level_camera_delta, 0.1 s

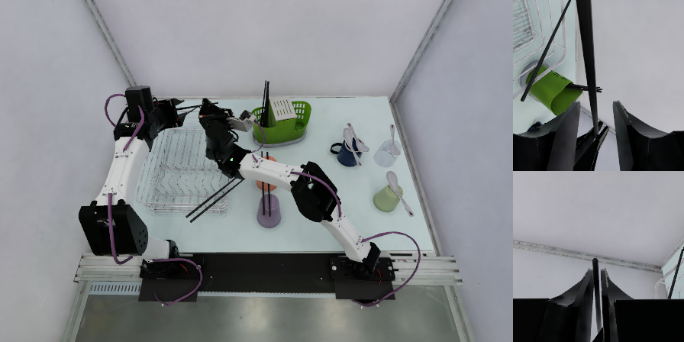R -169 657 636, -1 -11 99, 17 98 11, 6. L -259 670 626, 8 55 83, -14 -82 56, 34. Camera 960, -2 86 50, 100 2 0

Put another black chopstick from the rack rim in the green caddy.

R500500500500500500494 L499499494501500501501
